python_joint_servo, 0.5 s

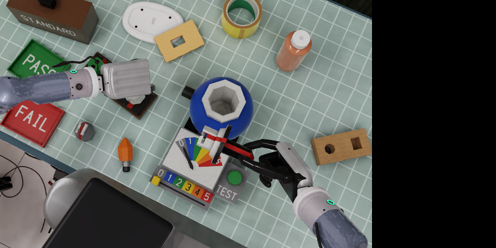R joints 43 -50 50 -101 120 26 -100, 395 -66 295, -4 100 1, 70 3 -71, 25, tips -13 72 144, -28 112 142, -27 76 81, -46 83 80, -63 89 75. L joints -23 -91 -62 -74 46 -25 110, 446 220 101, 0 0 -100, 59 -81 0, 63, tips 14 52 146, 28 130 144, 26 80 79, 43 81 74, 61 89 69. Camera 230 -36 1109, 19 10 -98, 47 -88 0
right.servo_j([0.750, -0.880, 0.872, -1.759, 2.100, 0.459, -1.739])
right.gripper.move(0.025)
right.move_thumb(-0.013, 0.072, 0.144)
right.move_index(-0.028, 0.112, 0.142)
right.move_middle(-0.027, 0.076, 0.081)
right.move_ring(-0.046, 0.083, 0.080)
right.move_little(-0.063, 0.089, 0.075)
left.servo_j([-0.399, -1.583, -1.078, -1.298, 0.798, -0.429, 1.920])
left.gripper.move(0.063)
left.move_thumb(0.014, 0.052, 0.146)
left.move_index(0.028, 0.130, 0.144)
left.move_middle(0.026, 0.080, 0.079)
left.move_ring(0.043, 0.081, 0.074)
left.move_little(0.061, 0.089, 0.069)

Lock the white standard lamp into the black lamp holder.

right.gripper.move(0.000)
right.move_thumb(-0.013, 0.072, 0.145)
left.servo_j([-0.392, -1.653, -1.100, -1.230, 0.803, -0.459, 1.986])
left.gripper.move(0.070)
